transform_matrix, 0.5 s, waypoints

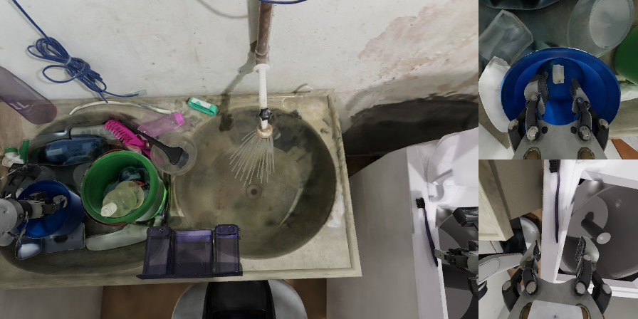R 211 -534 113, 22 1 -97, 2 -100 0, 75. L 379 546 19, 32 -4 -95, -9 -100 1, 40. Camera 239 -2 854, 30 -1 -96, -3 -100 0
right matrix: 0.974 0.020 0.224 0.211 0.019 -1.000 0.005 -0.534 0.224 -0.001 -0.974 0.113; gripper: 0.075
left matrix: 0.943 -0.090 0.320 0.379 -0.082 -0.996 -0.038 0.546 0.322 0.009 -0.947 0.019; gripper: 0.040

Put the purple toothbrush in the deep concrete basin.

right matrix: 0.974 0.021 0.225 0.211 0.020 -1.000 0.006 -0.534 0.225 -0.001 -0.974 0.113; gripper: 0.076
left matrix: 0.942 -0.091 0.324 0.381 -0.085 -0.996 -0.033 0.547 0.326 0.003 -0.945 0.141; gripper: 0.042
